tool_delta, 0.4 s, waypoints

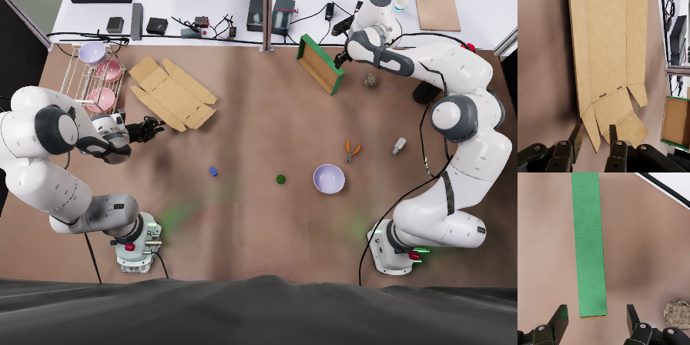R 364 1018 859, -5 99 13, 83 -3 56, 66. L -454 1130 613, 62 56 55, 40 -82 40, 33. Camera 1219, -1 95 32, 100 1 0

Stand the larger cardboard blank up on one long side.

R501499491502500498501 L519475505497510496499
